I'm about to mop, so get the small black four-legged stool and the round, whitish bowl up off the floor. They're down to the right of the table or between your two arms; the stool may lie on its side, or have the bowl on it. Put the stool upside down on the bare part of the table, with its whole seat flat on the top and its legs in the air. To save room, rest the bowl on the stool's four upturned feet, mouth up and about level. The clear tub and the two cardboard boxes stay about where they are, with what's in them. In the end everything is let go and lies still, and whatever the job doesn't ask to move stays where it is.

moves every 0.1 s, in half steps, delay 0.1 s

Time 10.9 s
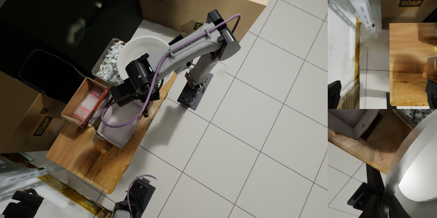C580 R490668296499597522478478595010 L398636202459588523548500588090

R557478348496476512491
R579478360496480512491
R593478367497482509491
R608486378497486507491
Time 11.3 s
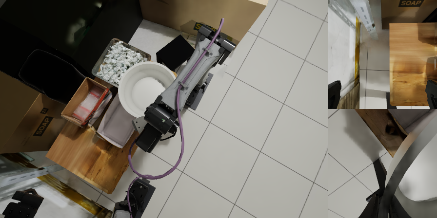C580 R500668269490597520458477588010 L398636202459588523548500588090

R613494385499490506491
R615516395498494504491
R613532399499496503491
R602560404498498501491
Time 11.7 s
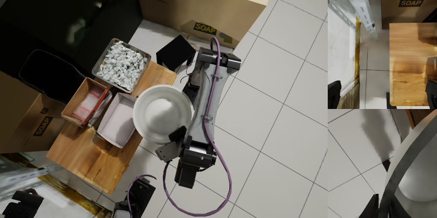C580 R519671249486597519446476581010 L398636202459588523548500588090

R593578401497500502491
R573604407496502501491
R559618412493502500491
R542630423492502498491
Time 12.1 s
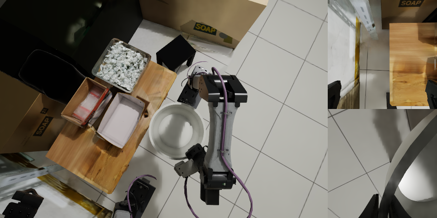C580 R533689235485596523442473577010 L398636202459588523548500588090

R535638430491502497491
R528650445493502497491
R523658455495500496491
R519662463
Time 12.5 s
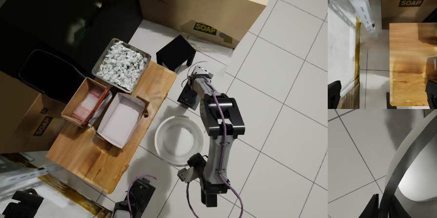C580 R537714226486596522441473576010 L398636202459588523548500588090

R515660468495498496491
R514660471495498496491
R512662475494496494491
R513660472492494496491
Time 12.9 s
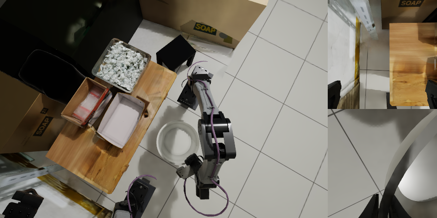C580 R538743225487596525441473576010 L398636202459588523548500588090

R514656467491494497491
R517646462489492498491
R522640461487492499491
R527620465490490500491
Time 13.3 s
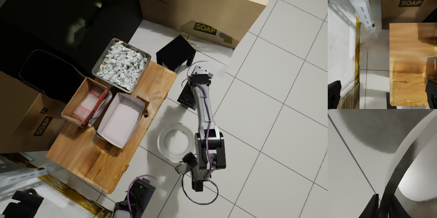C580 R538772224488597523439474575010 L398636202459588523548500588090

R531604467491490501491
R526580475494492502491
R519562482497494502491
R510544490
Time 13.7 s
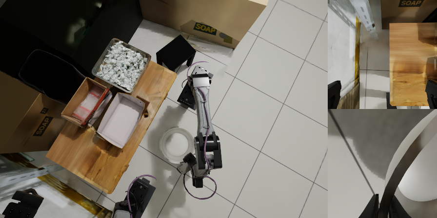C580 R542791221487598518436478574010 L398636202459588523548500588090

R506536494
R508528494500498500491
R509524496
R511516495499498498491
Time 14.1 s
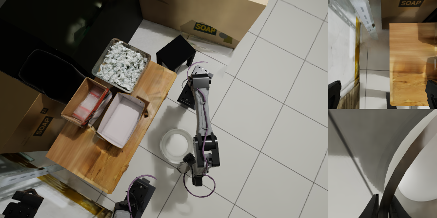C580 R542799220487598517436479574010 L398636202459588523548500588090

R513512494
R513510494
R513508494
R513508494
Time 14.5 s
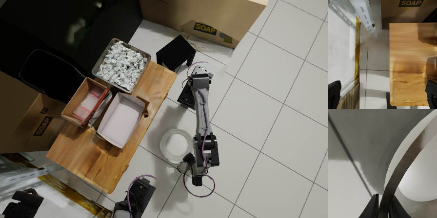C580 R542800220487598518436478573010 L398636202459588523548500588090

R512508492
R512508492
R513508494
R512506492
R513506494
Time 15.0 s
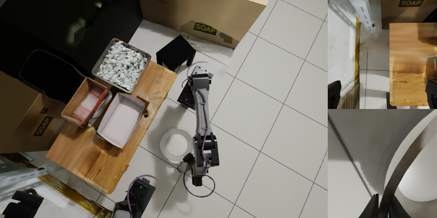C580 R542800220487598518436478573010 L398636202459588523548500588089

R513506494
R513506494
R513506494
R513506494
R512506492
R510506493
R507506493
R507504493
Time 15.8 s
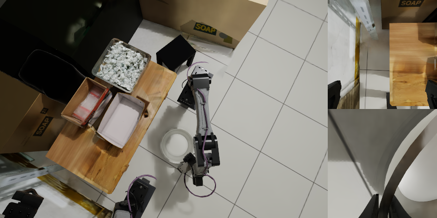C580 R543800220487597518435478572010 L398636202459588523548500588089

R506504494
R506504494
R506504494
R506504494
R506504494
R506504494
R506504494
R506504494
R506504494
R506504494498502497540
R506504494498502497540
R505502497498502497531
R503496501
R503492501
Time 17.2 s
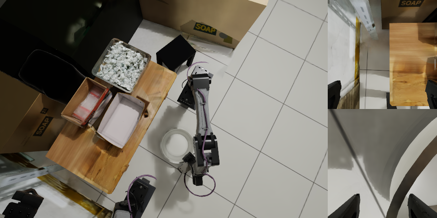C580 R544802219488598515434481573049 L398636202459588523548500588089

R501492504
R500492507
R503476505
R504460502
R503422501504504499500
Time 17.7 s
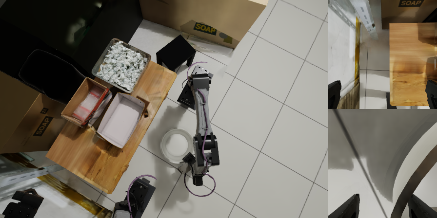C580 R544803219488598515434481573050 L398636202459588523548500588089

R504378485
R495342475496508498500
R486328473493510497500
R470328506497514495500
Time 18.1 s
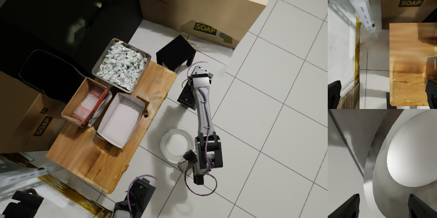C580 R544790224489598519435478572050 L398636202459588523548500588089

R459336540501518494500
R449334561504522495500
R451328562502522496500
R455322559499520496500
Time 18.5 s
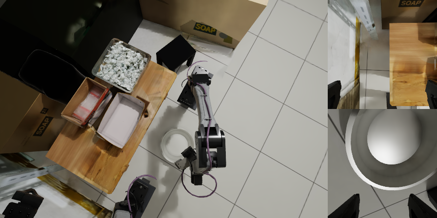C580 R538766231492598521440479577050 L398636202459588523548500588089

R457320565499520496500
R456324578502522496500
R455330594506522494500
R455336608508522494500
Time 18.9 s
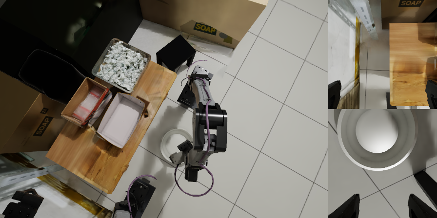C580 R531740240496598518448483583050 L398636202459588523548500588089

R453340619510520493500
R452348632510520493505
R452356643510518490505
R451372659510518490500
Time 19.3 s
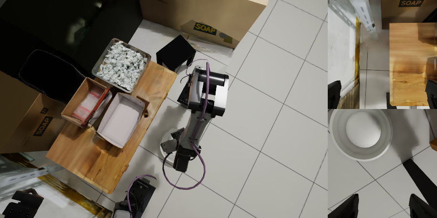C580 R522717253500599515459486590053 L398636202459588523548500588089

R453384670509518489500
R458402681509518489500
R464416686507518488500
R477434687505516487500
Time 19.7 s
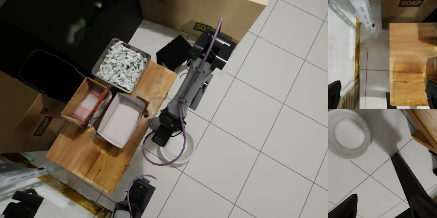C580 R510699275504599512475489596054 L398636202459588523548500588089

R487448685504514488500
R506464672500510490500
R517474660499506491500
R528484645496504493500
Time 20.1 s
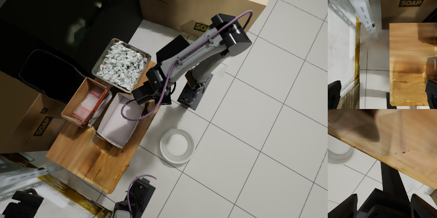C580 R502692303507599508495492600054 L398636202459588523548500588089

R533490635495504496500
R542498623494502499505
R544502615492502503505
R545512610492502510500
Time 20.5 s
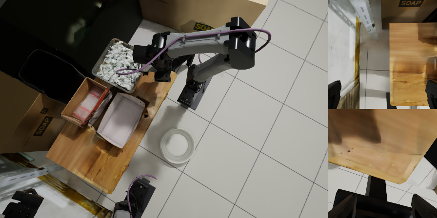C580 R505691326508600504511495599057 L398636202459588523548500588089

R543518606492504517500
R545530605495504525500
R543536606497504531500
R546550611504504538500
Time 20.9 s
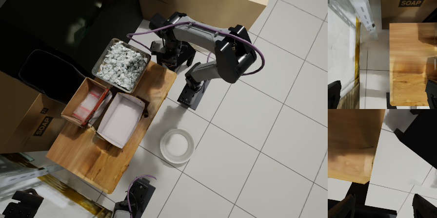C580 R513695346502600500527499596059 L398636202459588523548500588089

R549558619510504544500
R558570618520504551505
R566576619528506556505
R576584605536506557500
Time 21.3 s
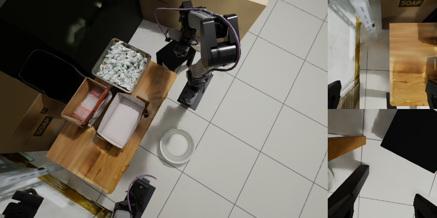C580 R526707363484599501542506591062 L398636202459588523548500588089

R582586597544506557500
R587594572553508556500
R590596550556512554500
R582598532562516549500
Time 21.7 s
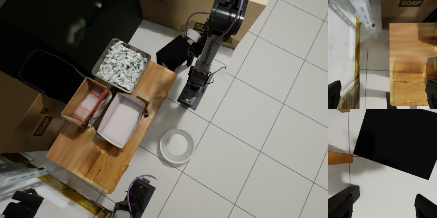C580 R543727373459590514554511583063 L398636202459588523548500588089

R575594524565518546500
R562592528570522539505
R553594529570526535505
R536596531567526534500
